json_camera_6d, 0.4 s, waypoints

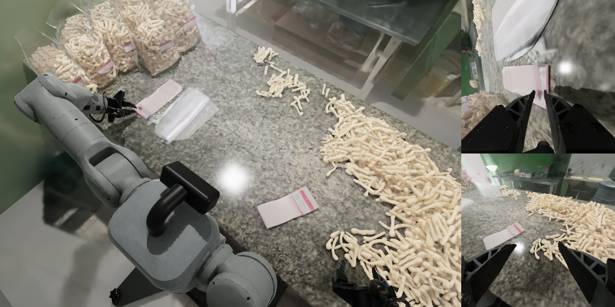R 347 307 743, 24 -39 89, 95 26 -15, 82. L -432 -201 1237, 50 -4 86, -48 82 31, 21. Camera 1025, -1 -48 -88
{"right": {"position": [0.347, 0.307, 0.743], "rotation": [0.175, -0.884, -0.434, 0.954, 0.261, -0.147], "gripper": 0.082}, "left": {"position": [-0.432, -0.201, 1.237], "rotation": [0.720, 0.569, -0.397, -0.477, 0.822, 0.312], "gripper": 0.021}}

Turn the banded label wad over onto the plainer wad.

{"right": {"position": [0.347, 0.307, 0.743], "rotation": [0.175, -0.884, -0.434, 0.954, 0.261, -0.147], "gripper": 0.082}, "left": {"position": [-0.450, -0.221, 1.158], "rotation": [0.720, 0.569, -0.397, -0.478, 0.822, 0.311], "gripper": 0.030}}
